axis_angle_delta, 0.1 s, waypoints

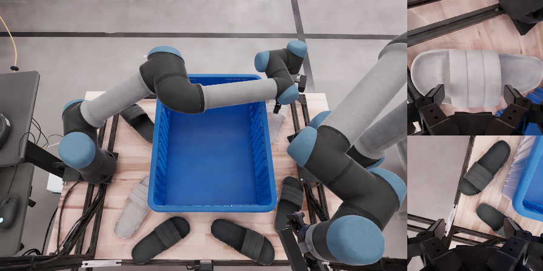R -379 -201 324, 0 0 -100, 99 17 0, 85. L 191 -353 74, -30 7 -95, -85 44 30, 85. Camera -362 52 1049, 41 -5 -91, -11 -99 0

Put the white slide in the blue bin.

right position: 0.1 0.1 0.0; rotation: -0.15 -0.19 -0.97 0.7
left position: -0.8 0.1 -1.4; rotation: -0.98 -0.15 -0.15 0.3
